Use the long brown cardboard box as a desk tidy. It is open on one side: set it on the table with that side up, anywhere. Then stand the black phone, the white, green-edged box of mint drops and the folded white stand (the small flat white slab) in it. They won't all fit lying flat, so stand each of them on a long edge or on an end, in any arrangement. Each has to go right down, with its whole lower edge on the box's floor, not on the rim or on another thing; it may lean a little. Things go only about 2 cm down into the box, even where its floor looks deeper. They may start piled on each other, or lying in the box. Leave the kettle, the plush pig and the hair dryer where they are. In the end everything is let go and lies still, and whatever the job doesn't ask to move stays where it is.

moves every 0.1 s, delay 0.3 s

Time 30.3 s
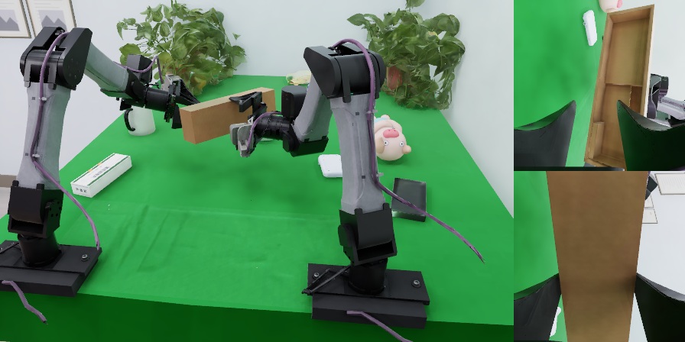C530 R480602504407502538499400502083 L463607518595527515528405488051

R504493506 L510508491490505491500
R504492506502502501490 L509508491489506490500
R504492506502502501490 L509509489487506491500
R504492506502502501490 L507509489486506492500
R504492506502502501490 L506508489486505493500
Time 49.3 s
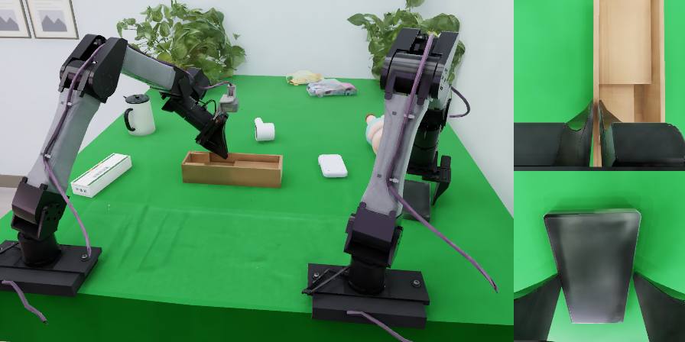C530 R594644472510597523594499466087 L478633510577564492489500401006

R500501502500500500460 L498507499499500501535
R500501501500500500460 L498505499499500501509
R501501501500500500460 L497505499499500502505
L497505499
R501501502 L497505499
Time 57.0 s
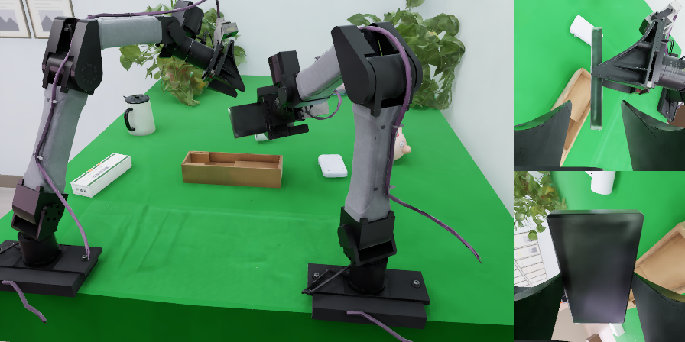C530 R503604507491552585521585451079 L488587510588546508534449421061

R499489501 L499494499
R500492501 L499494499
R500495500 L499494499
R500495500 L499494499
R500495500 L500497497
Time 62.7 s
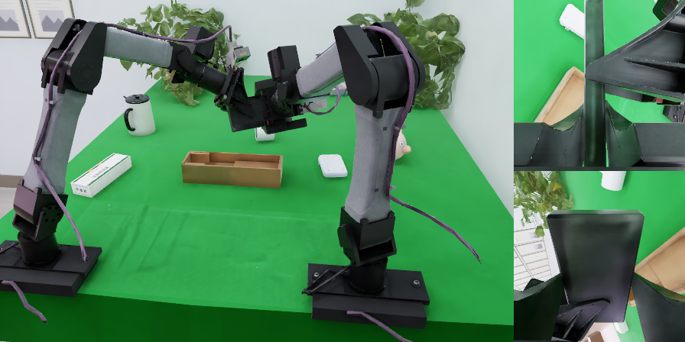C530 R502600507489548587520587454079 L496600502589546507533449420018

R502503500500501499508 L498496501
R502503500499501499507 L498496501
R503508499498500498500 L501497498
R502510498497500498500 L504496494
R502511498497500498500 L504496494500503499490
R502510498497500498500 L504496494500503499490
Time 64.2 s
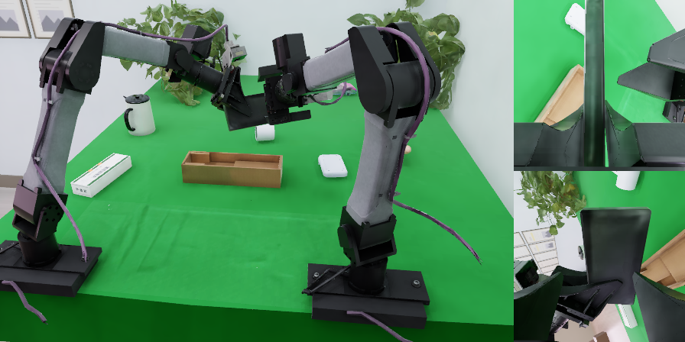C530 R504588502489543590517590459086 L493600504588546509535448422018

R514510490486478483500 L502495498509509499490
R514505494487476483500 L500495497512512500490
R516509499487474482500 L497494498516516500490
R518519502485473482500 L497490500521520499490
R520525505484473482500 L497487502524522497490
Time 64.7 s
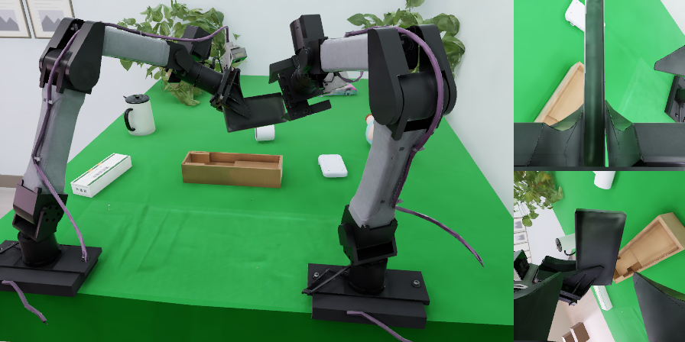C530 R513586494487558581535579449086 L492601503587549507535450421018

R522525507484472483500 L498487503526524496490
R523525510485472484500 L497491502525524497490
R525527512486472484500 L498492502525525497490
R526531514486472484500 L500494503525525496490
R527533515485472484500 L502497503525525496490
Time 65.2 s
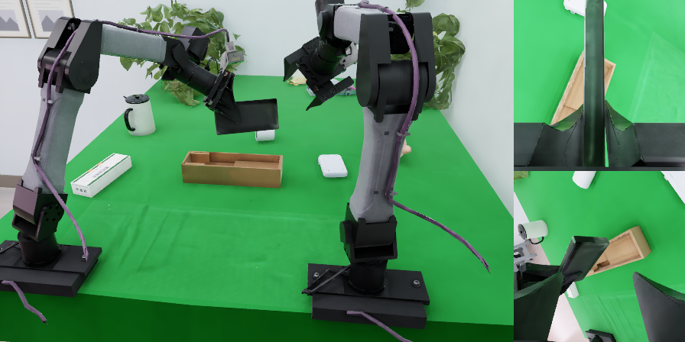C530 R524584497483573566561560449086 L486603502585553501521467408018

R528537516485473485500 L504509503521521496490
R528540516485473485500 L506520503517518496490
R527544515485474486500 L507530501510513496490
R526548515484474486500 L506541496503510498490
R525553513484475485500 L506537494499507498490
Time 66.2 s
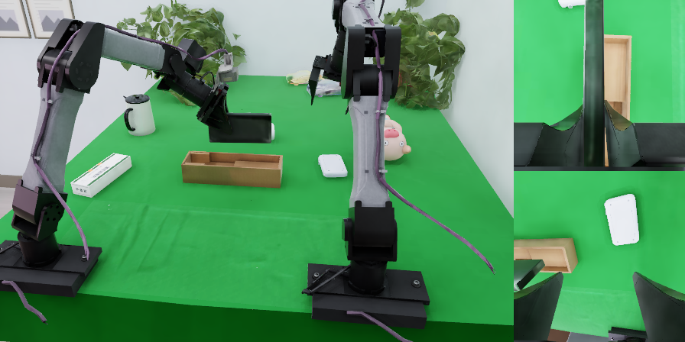C530 R545600511490594532597517480086 L482611504583555496494502400018

R504548494487487493500 L507513494496505498490
R501551494487488494500 L507513494496505498490
R498550492486490496500 L507513494496505498490
R497550488485492498500 L507513494496505498490
R497549488486494499500 L507513494496505498490
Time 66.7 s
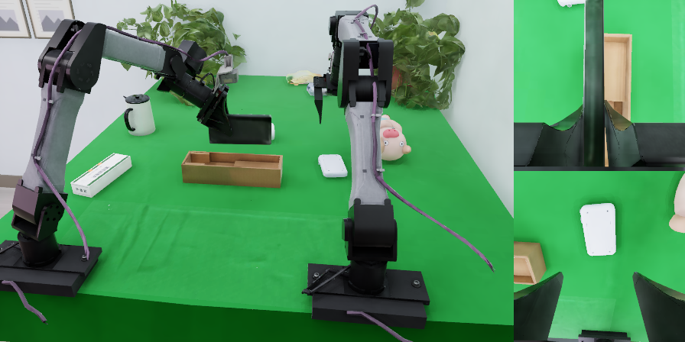C530 R551611514499597525600502494086 L482612505583555496494502400018

R497548487486495500500 L506510495497504498490
R496547486486495500500 L505504497499503498490
R496546486486495501500 L504498498
R496544486487495501500 L504497499
R496543486487496501500 L504498499
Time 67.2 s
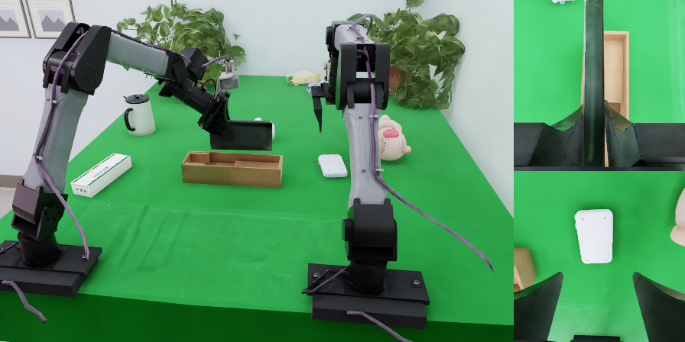C530 R551617515501597522600499498086 L483616503583555492491499400018

R496543485487496501500 L504498499
R495542485487496501500 L503498499
R495540484487496501500 L503498499
R495537485487496501500 L503498499
R495536485488496501500 L503498499
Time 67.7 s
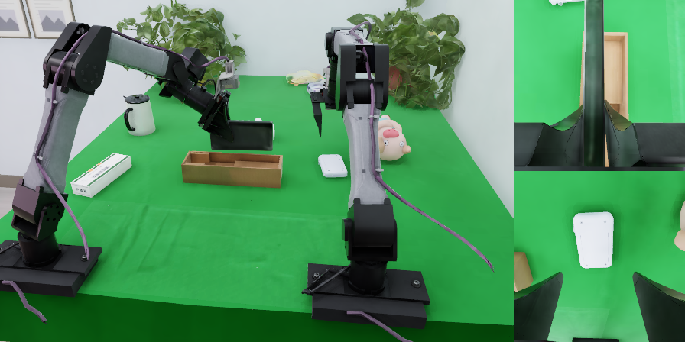C530 R551621516502598521600499499086 L483616503584554491490499400018

R496535485488496501500 L503498499
R495534485488496501500 L503498499
R495533485488496501500 L502499499
R495533485488496501500
R495533485488496501500
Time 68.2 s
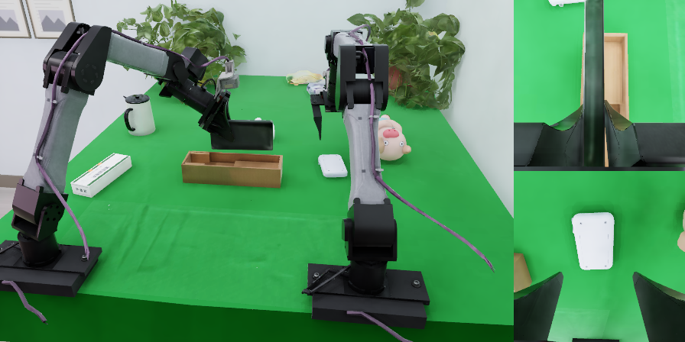C530 R551623516502598521600499499086 L484616503584554491490499400018

R496533485488496501500
R496533485488496501500
R496529486489496501500
R496524487491497501500
R496521488492497501500
R495521488492497501500
R496519489492497501500
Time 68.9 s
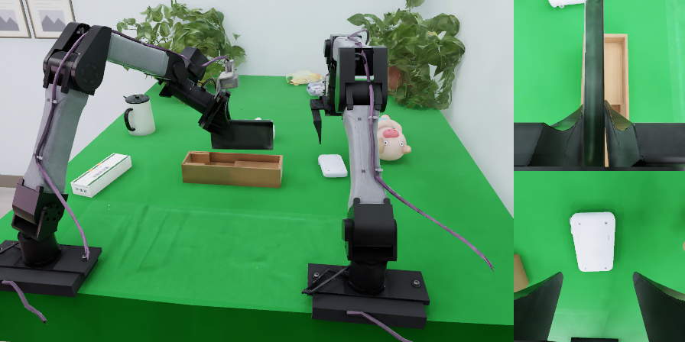C530 R551626515501598518600499500086 L484615503584553491490499401018

R496519490492497501500
R496519490493497501500
R496519491493497501500
R496518491493497501500
R496518491493497501500
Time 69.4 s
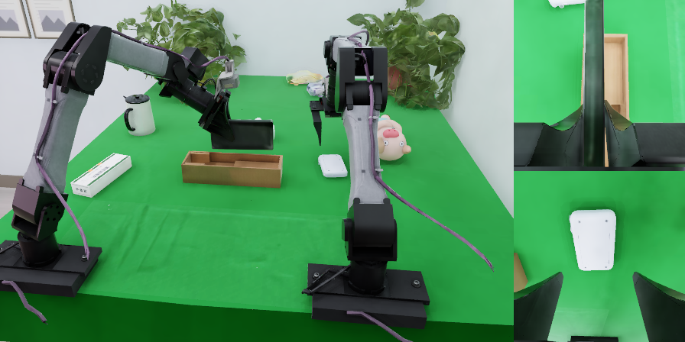C530 R551626514501599516600499500086 L484615503584553491490499401018

R496518492493497501500
R496518492494497501500
R496518492494497501500
R496518492494497501500
R496518491493497501500
R496518491493497501500
R496521491492498501500 L500504500500501501490
R496525491490498501500 L500509499500502502490
R496532491488498501500 L500516499500502502490
R496536493487498501500 L501521500500502502490
R496536493488498501500 L501523500
R496535494490498501500 L501525499
R496526494492498501500 L500521497
R496523494494499501500 L501518497
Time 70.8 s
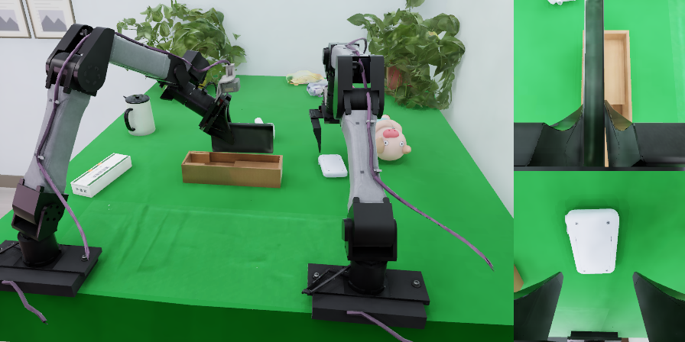C530 R551632513501600508600499500086 L484618504584554491489500401018

R496522495495499501500 L502516499
R496524492495498501500 L503515499
R496526490493498501500 L504515498
R496525487492499501500 L504515499
R496521489494499501500 L505513499
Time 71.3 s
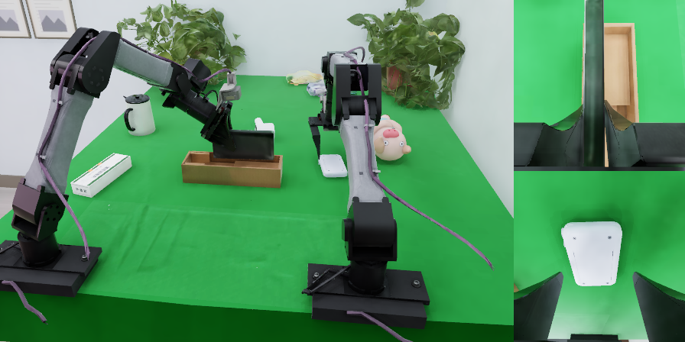C530 R551638514501600506600499500086 L484624505584554491488501401018

R496521489493498501500 L504513498
R496518488493498501500 L504512499
R496514489494499501500 L503509498
R496514489494499501500 L501509497
R496514489494499501500 L501509497
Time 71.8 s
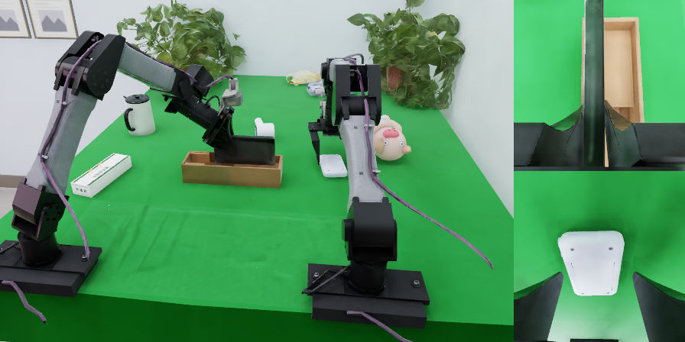C530 R551641514501600505600499500086 L485627505584554490488501401018

R496514489494498501500 L501509497
R496514489494498501500 L501509497
R497512492495499501500 L501509497
R497511493495499501500 L501509497
R497511493496499501500 L501509497
R498511493496499501500 L501509497
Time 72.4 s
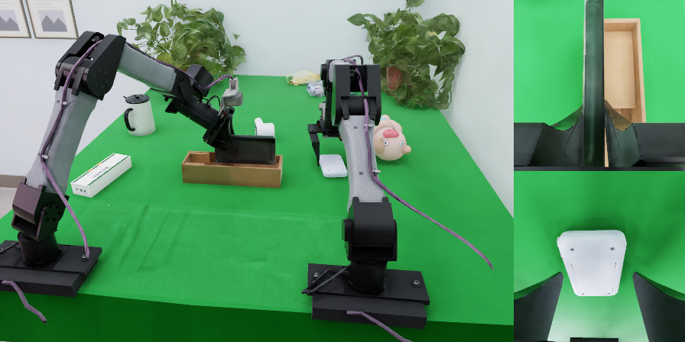C530 R551642513501600504600499501086 L485627506584554490488501401018

R497511492495499501500 L501509497
R497510493496499501500 L501508497
R497510493496499501500 L501509497
R498510493496499501500 L501509497
R497510493496499501500 L501508497
R497510493496499501500 L501509497
R498510493496499501500 L501509497
R498510493496499501500 L501509497
R497510493496499501500 L501509497
R497510493496499501500 L501509497
R497510493496499501500 L501509497
R498510493496499501500 L501508497
R498510493496499501500 L501508497
R498509494496499501500 L501508497
R498508495496499501500 L501508497
R498508495497499501500 L501508497
R498510497497499501500 L501506497499500502514
R498512496497499501500 L501505497499500502506
R498513496497499501500 L501502498500500501510
R498514495497499501500 L498499501
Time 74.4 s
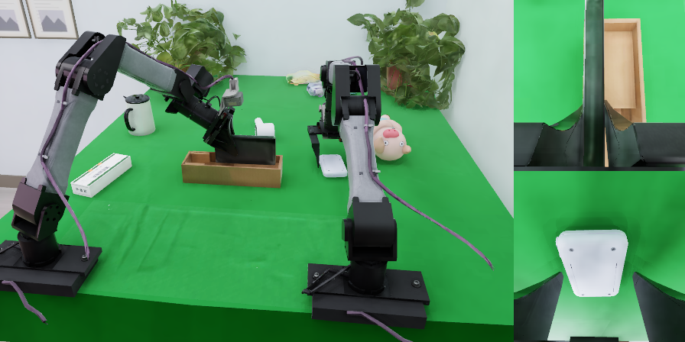C530 R551643513501600502600499501086 L486627505584554490488501401019

R498514494496499501500 L498499501
R498512494496499501500 L498499500
R498510495497499501460 L498494501501499500500
R498510495497499501460 L498488501502499499500
R497510495497499501460 L499474501504499497526
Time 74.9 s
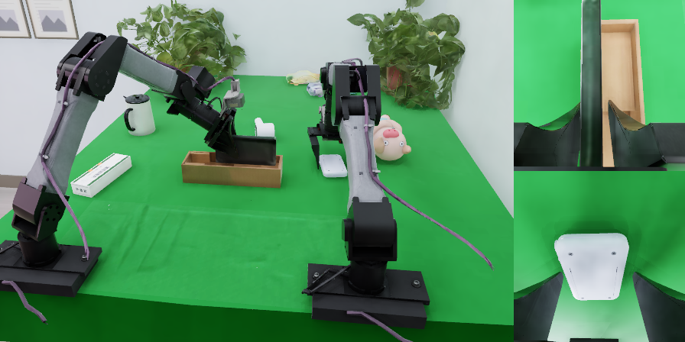C530 R551644513501600503600499501086 L486628505584554489487500401029

R498510495497499501460 L499461501506499495526
R498510495497499501460 L498447501508499493526
R498509495497499501460 L498434502510499491512
R498510495497499501490 L497440502509498492507
R498504496498499501490 L491445502505495497500
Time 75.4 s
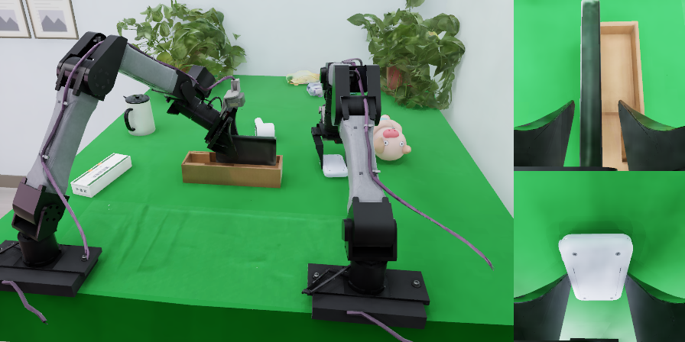C530 R551644513501600503600499501064 L487626505584553490487502401057

R498498498499499501490 L484449502501491501500
R498484501503499501490 L474451505498486505500
R498470505507499500490 L468447513499482507500
R497468506508499500490 L473450516503484505500
R495455509512499500490 L469456519504483505500
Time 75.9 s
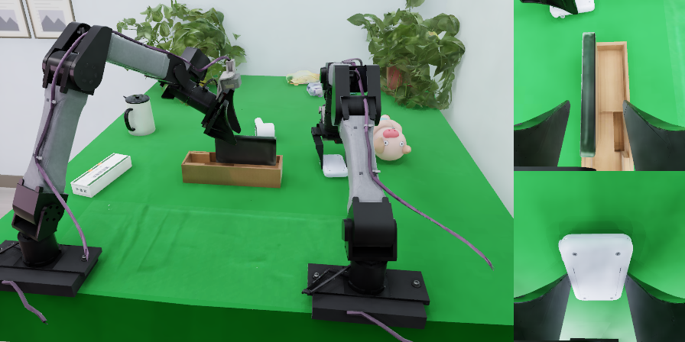C530 R551644513501600503600499501064 L486614502585551491488503401065

R493445511516500500490 L465465515502483507500
R492439511517500500490 L461467514500482508500
R494451508513500500490 L470466515504486505500
R491453506514501500490 L467466515504486505500
R489455504515502499490 L461469512503485506500
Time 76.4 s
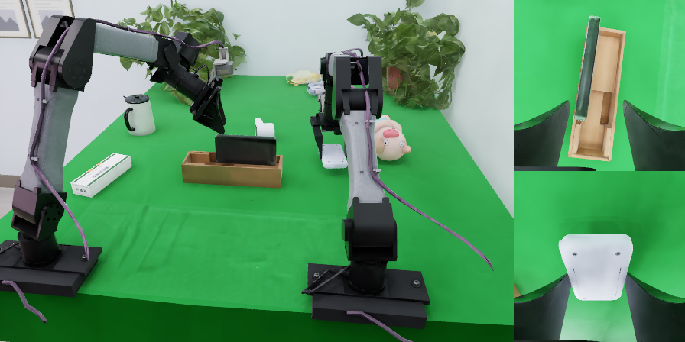C530 R550635515501599513600499501064 L477608502580560498503493400065

R486449502516502499490 L454470512502483508500
R482442501519502499490 L449473511502482509522
R480441499521502499490 L447476509501482510522
R481447495519502499490 L448479508501483509512
R480453492517503499490 L447484507501483510500
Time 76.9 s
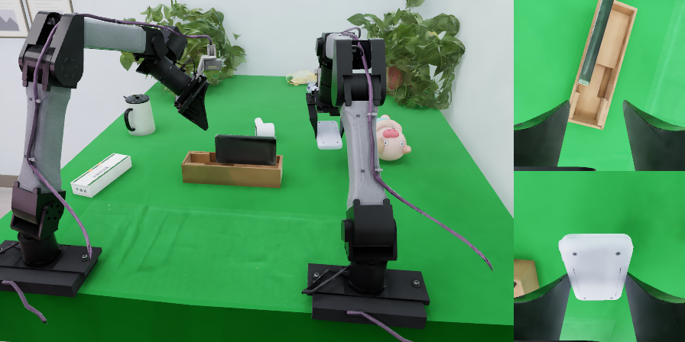C530 R545621519502595531600498501064 L465606503573568504518487403070

R480458491517503499490 L446487505500483510500
R479460490517504499490 L444491502499483511500
R478461487517504499490 L443495500498483512500
R478462486518504499490 L443498499498483512500
R479464485518504499490 L443499498498484512500
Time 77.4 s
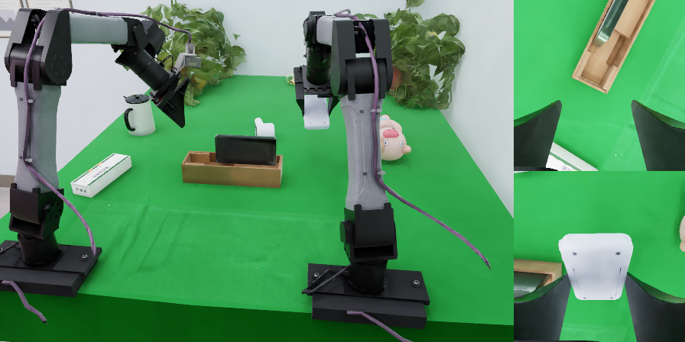C530 R536605518503584554600497500064 L448605505563577511537483409087

R478467484518504499490 L442499496497484513500
R478470483518505499490 L443499496497484513500
R479472482517505499490 L445499496498484513500
R479474481518506499490 L445500495497483514500
R478476480520506499490 L444501494496483515500
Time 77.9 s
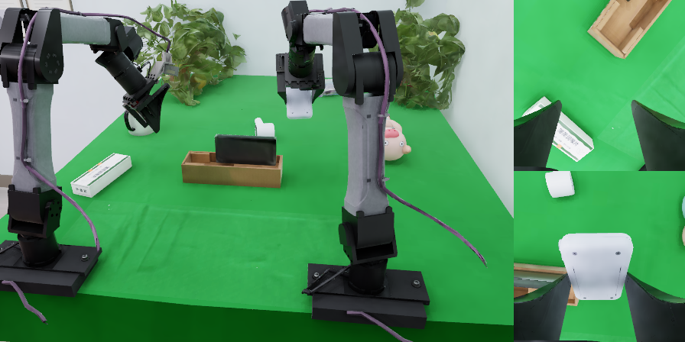C530 R523594514504569572600497498064 L430609504551585513554480418087

R482479481518506499490 L449500494497484514500
R482481478518506499490 L449503494495483515500
R481483478521507499490 L447506492493482516500
R489486482516507499490 L457504494494485514500
R491490481514507498490 L460507495493484515500
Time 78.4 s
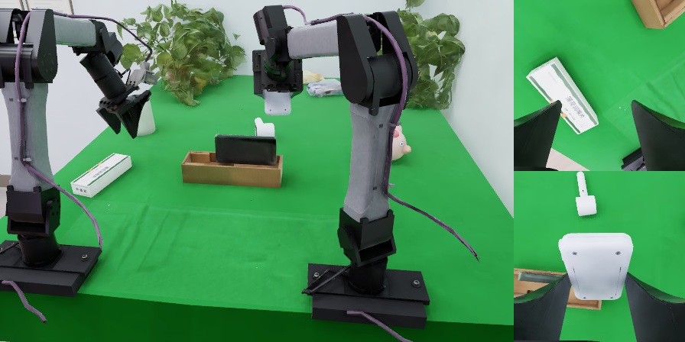C530 R510588507504549587600497497064 L413613503537592514570482430087

R490490482517508499490 L462508495492482517500
R489492480518507498490 L464505496491480519500
R490495479516506497490 L468500499491479520500
R496498482514507495490 L476499503494481518500
R498499484513507495490 L482501505497483517500
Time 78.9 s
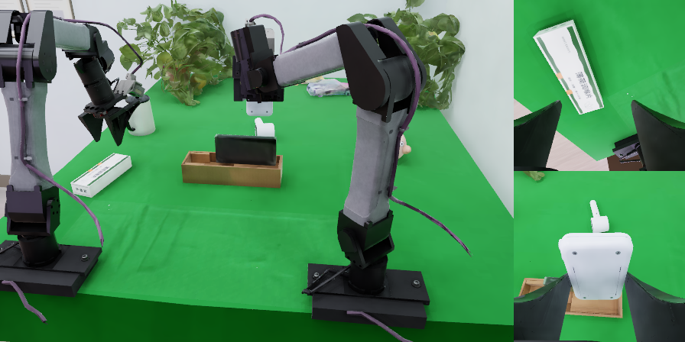C530 R498586500505526596600501494064 L402618500521597507582486445087

R498505485510506494490 L485510504499487513500
R497515486507506493490 L488517503500491510500
R493530486504505492490 L488516501501494508500
R490538484502504492490 L488514495498496507500
R495532488499503492490 L488506495499497507500
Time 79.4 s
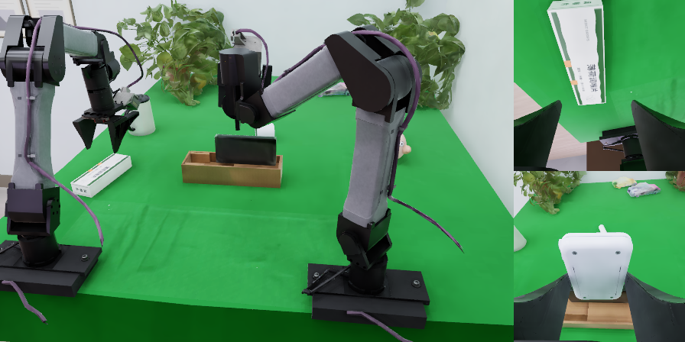C530 R491583494509503600599507491064 L398623501507600500592494462087

R500533494498503492490 L489501496500498506500
R503529499500503496490 L489498496500498506500
R502534500499502496490 L489497497500498505500
R502530499497501495490 L489496497500498505500
R502522502498500496490 L489496497500498505500
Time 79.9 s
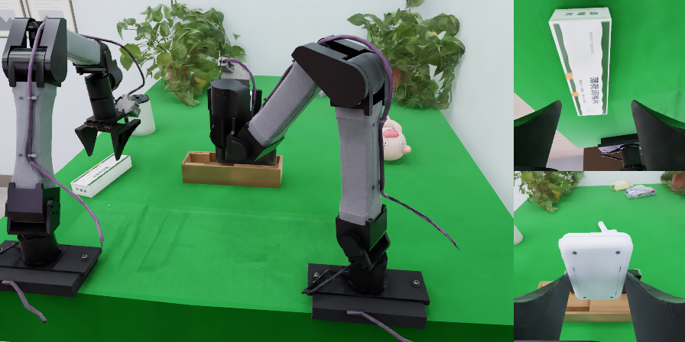C530 R487594490512497599599504489064 L398629501505600499593495464087

R501515505 L489496497500498505500
R502516507 L489496497500498505500
R502516507498500497490 L489496497500498505500
R503513507499500497490 L490496497500498505500
R503509507 L492496498500498504500
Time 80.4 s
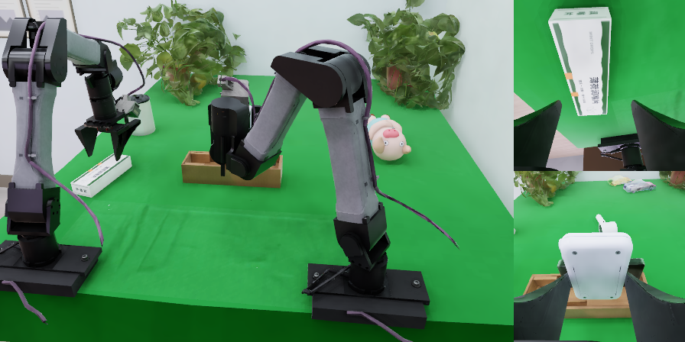C530 R487603490513497599599503487064 L398629501505600499593495464087

R503509508 L495496499
R502509508 L497496499
R502508508 L497496499
R501506506 L497496499
R501502505 L497496499
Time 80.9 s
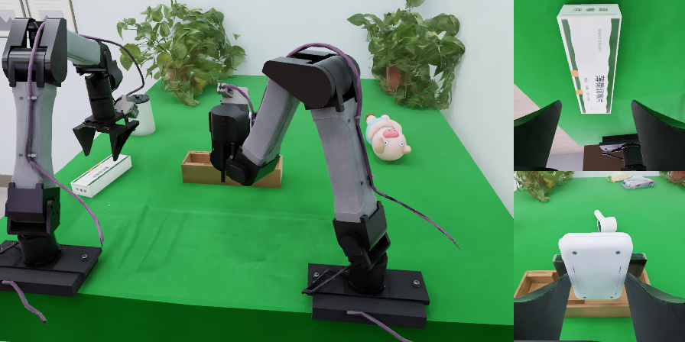C530 R488608491513498599599501487064 L396629501501600500594499465087

R501501505 L498497499
R501501505 L498496499
R501501505 L498497499
R501501504 L498497499
R501501504 L499497499
R501501504 L499497499
R501501504 L499496499
R501501504 L498496499
R501501504 L498497499
R500500503 L498497500
L499497499
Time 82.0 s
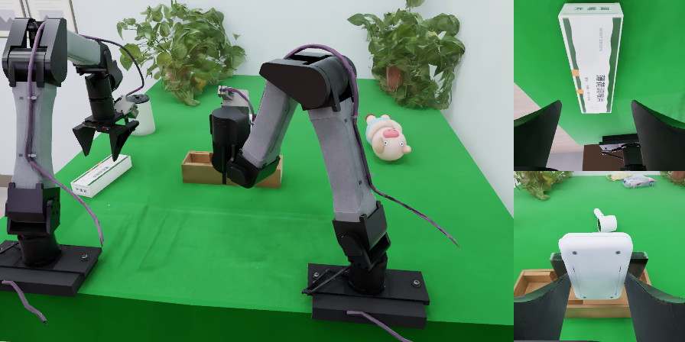C530 R488609492513498599599501487064 L396629501500600499594499465087

R499499501 L499497499
L499496499
L498496499
L498497500
L498496500
L499496500
L499496500
L499497500
L499497500
L498497500
L498496500
L499496499
R500501505 L498502499
R500503508 L497507499
R500507511 L496515498
R499508513 L496520500
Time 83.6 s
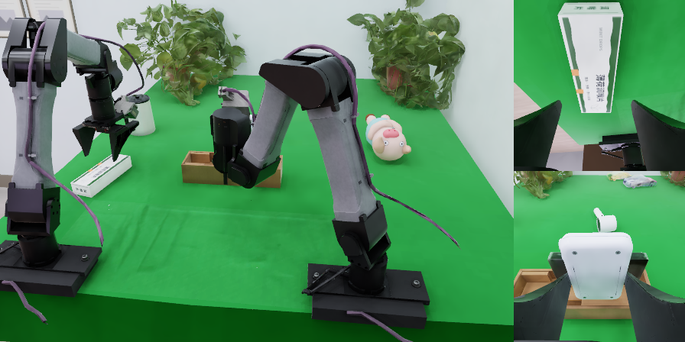C530 R488610493513498599599499487064 L396629500500600499594499465087

R498512510 L497520499
R498514507 L497520498
R498516503 L496520499
R498516502 L496521498
R498510501 L497516499
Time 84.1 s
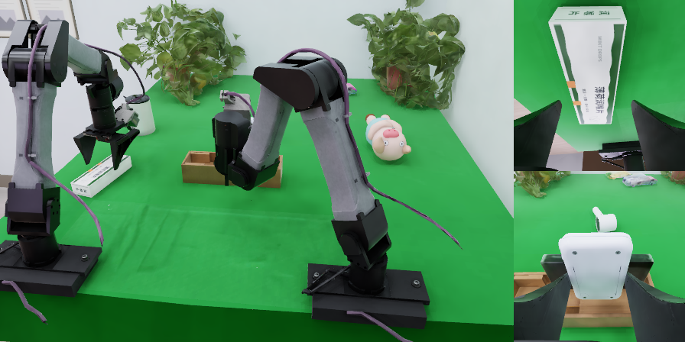C530 R489614497513498599599499487064 L396635500500600500594500465087

R499509501 L497513499
R499506501 L497511500
R499507501 L497510500
R499507500 L497508499
R499507500 L497506500
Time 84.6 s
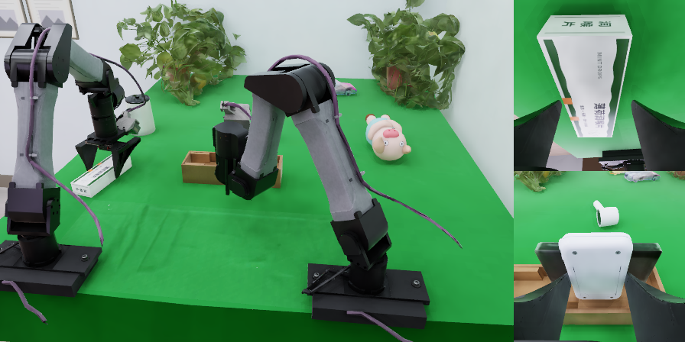C530 R489620498513498599599499487064 L396641500500600500594500465087

R499506500 L497504500
R499506500 L497504500
R499506501 L497504500
R499505500 L497504500
R499505500 L497504500
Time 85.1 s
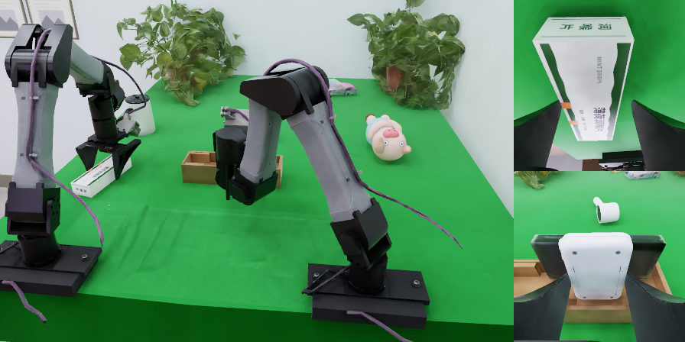C530 R489623498513498599599499487064 L396642499500600500594500465087

R500505499 L497504500
R500505499 L497504500
R500505499 L497503500
R500505499 L498502500
R500505499
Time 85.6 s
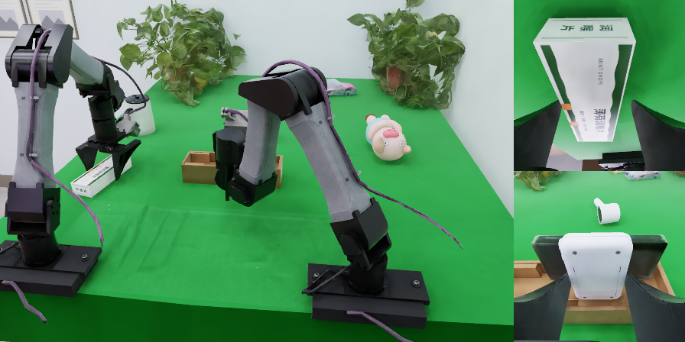C530 R489623498513497599599500487064 L395642499500600500594500465087

R500505499
R500505499
R500505499
R500505499
R500504499
R500504499
R500504499
R500504499
R500504499
R500504499
R500504499
R500504499499501499523 L500500500500500500460
R500504499499501499523 L500499500500500500460
R501503499499501499520 L500499500500500500460
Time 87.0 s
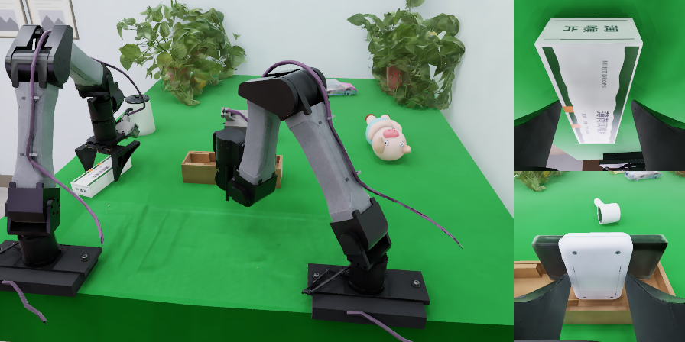C530 R488623498513497599599501487064 L395643499500600499594500465087

R501494500 L501499500500500499460
R500491500 L501499500500500499460
R500491500 L501499500500500499460
R500491500
R500491500
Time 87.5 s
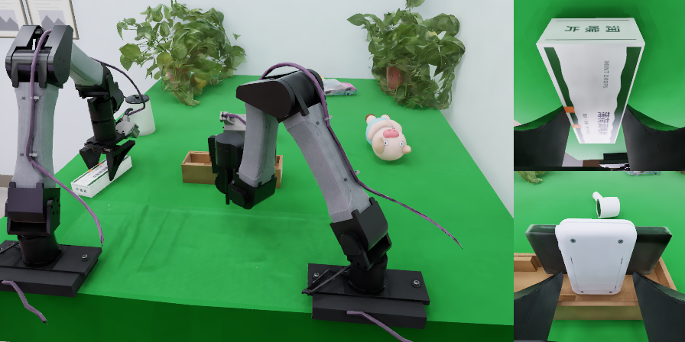C530 R489626498513499599599498487086 L395643499500600499594500465057

R500491500
R500491500
R500491500
R500487500 L500494502502500500490
R500482500 L500488504504500500490
R500470500 L502473507509500500490
R500460499502500503500 L504458510514500499490
R500457487503500503500 L512448509519499498490
R499460474503500504500 L521446507523498496490
R501470462 L525457502522497495490
